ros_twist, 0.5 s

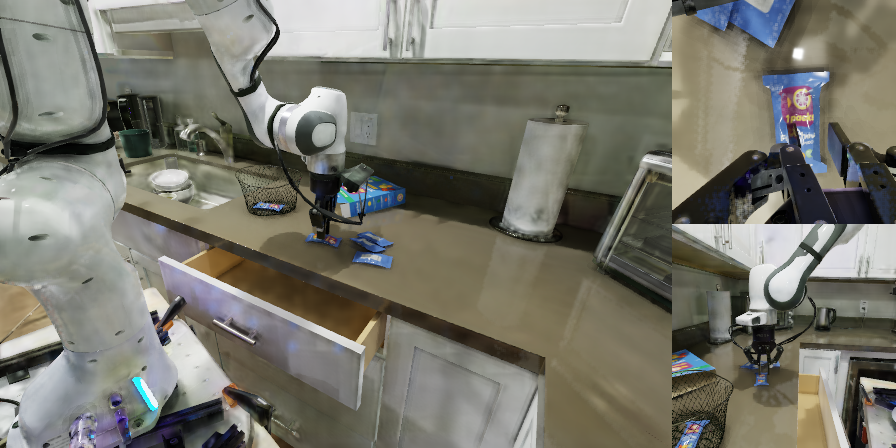R 486 58 33, -2 2 -100, -89 -45 1, 26. Camera -19 -499 430, 63 64 -44, 72 -70 2

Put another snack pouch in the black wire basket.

twist: {linear: {x: 0.001, y: 0.001, z: 0.056}, angular: {x: 0.00, y: 0.00, z: 0.01}}
gripper: {position: 0.068}
